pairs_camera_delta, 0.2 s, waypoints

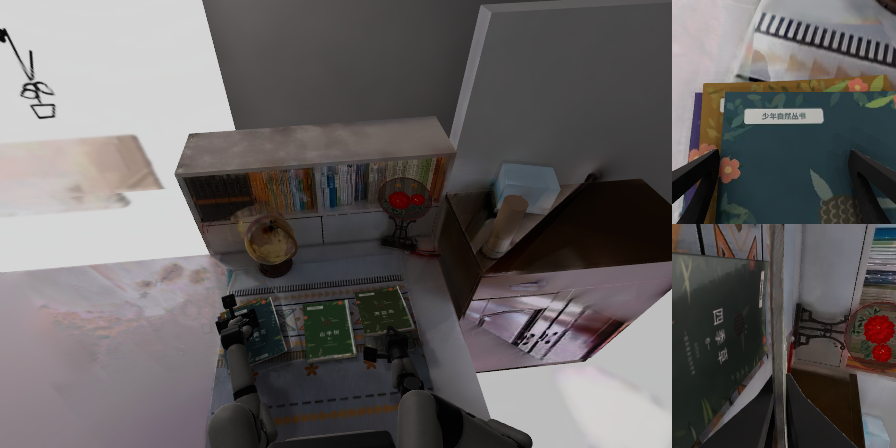R 183 357 1187, -12 -46 88, -7 -88 -47, 6. L -351 350 1282, -17 5 98, 94 -30 18, 90. Camera 1204, -3 -70 -71

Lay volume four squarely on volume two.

R: position x=+10 y=+22 z=+15 rotation rx=-0.6 ry=+0.0 rz=+0.5 grip=-6 | L: position x=+31 y=+15 z=-5 rotation rx=-0.9 ry=+1.4 rz=+1.0 grip=-1
